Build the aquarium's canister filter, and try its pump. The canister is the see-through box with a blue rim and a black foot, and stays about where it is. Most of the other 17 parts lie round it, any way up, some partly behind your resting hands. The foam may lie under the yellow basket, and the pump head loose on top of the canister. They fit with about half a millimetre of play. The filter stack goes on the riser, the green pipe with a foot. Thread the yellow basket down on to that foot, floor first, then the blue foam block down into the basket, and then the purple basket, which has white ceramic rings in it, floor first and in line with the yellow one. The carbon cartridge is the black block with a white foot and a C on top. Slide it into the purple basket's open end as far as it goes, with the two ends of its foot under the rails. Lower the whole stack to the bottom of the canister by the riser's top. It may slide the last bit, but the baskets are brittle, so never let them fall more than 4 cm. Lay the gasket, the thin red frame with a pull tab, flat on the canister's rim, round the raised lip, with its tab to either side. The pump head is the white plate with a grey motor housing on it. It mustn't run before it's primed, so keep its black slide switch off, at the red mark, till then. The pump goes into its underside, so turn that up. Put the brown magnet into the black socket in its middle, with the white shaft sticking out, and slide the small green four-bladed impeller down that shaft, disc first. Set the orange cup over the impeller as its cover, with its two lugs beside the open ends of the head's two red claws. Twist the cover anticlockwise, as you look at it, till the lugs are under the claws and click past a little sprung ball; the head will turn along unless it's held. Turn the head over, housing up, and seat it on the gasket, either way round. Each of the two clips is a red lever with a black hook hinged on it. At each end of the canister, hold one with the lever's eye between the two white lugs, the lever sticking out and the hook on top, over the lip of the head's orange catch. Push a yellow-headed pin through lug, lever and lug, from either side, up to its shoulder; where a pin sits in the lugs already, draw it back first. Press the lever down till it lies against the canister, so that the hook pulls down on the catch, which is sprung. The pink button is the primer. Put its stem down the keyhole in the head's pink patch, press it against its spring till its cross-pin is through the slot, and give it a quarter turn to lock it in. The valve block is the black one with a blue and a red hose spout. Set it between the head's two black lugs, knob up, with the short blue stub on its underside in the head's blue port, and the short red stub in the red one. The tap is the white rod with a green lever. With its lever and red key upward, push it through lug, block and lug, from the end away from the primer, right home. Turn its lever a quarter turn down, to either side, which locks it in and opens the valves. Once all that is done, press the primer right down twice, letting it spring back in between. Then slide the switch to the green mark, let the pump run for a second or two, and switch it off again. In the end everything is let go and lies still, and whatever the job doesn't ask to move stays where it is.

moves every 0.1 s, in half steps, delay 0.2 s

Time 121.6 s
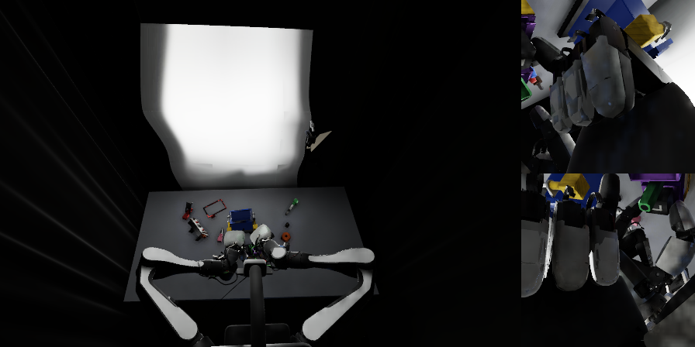C552 R513771355493599487546492411090 L486784356571570508487502599036

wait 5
L491480498
L485464496
R496506505501490498500 L462452494502496501500
R494512511501482496500 L446452489503494502500
R494514508501484496500 L447466487503494502500
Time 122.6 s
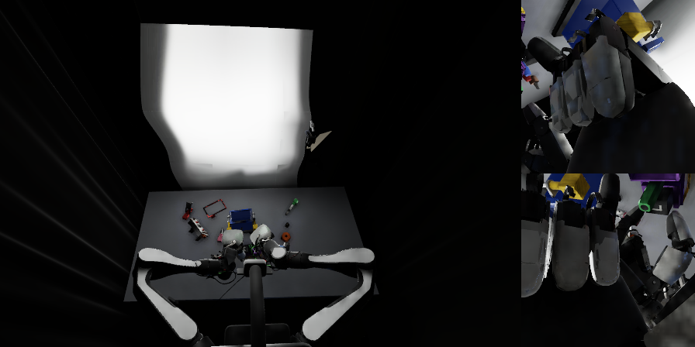C552 R513771355493599488547492412090 L483779356571570509486502599036

R495516514501484496500 L441474485505494504500
R495518514502478494500 L436478479504492505500
R494522515500474493500 L425478473502490507500
R498518509499484494500 L449484484502494504500
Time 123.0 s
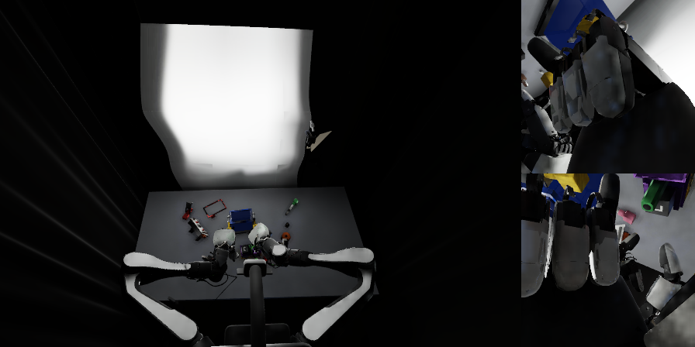C552 R512771358497599489556493418090 L474774353569571512483500598036

R494520511501480496500 L475492496
R491522518505468494500 L497498500
R490524523506462492500
R489526524506462492500
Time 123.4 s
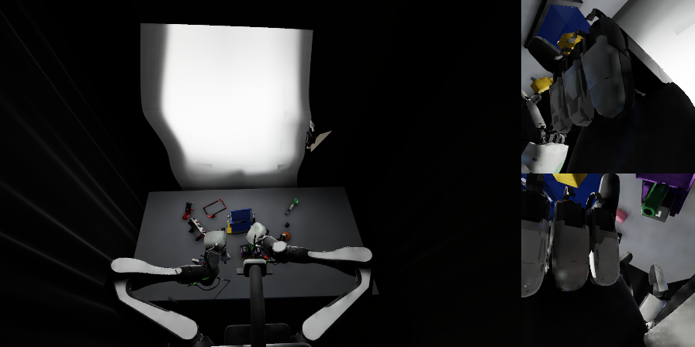C552 R510773362503600493571493429090 L466771351567573516479498598036

R490524523506462495500
R489524522506460495500
R490522520508460493500
R490522520508462496500
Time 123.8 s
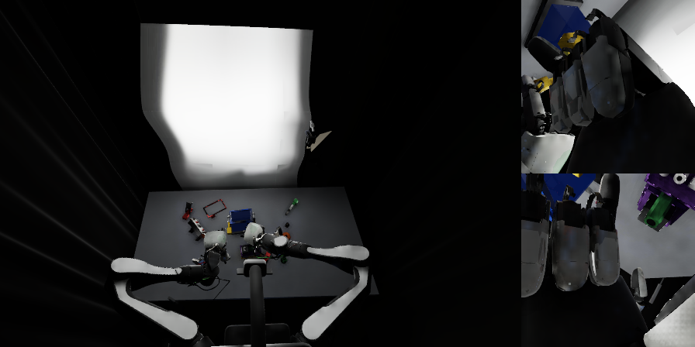C552 R507775367507600500585494447090 L466771351567573516479498598036

R490522517507462498500
R491520516508462499500
R490518513510464500500
R491518508507466500500
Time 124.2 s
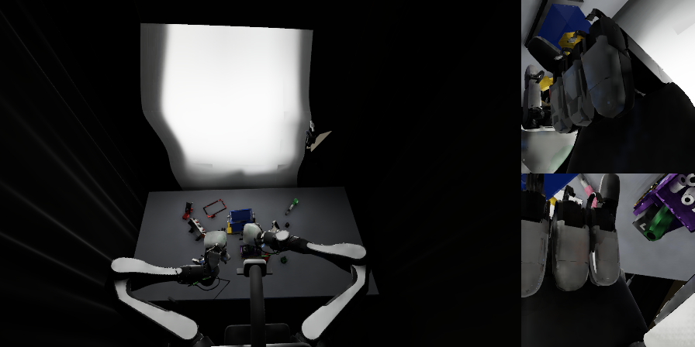C552 R504777372508599512597496475090 L466771351567573516479498598036

R496516502503478500500
R496514502504478501500
R493514502509472502500
R496514499504476501500
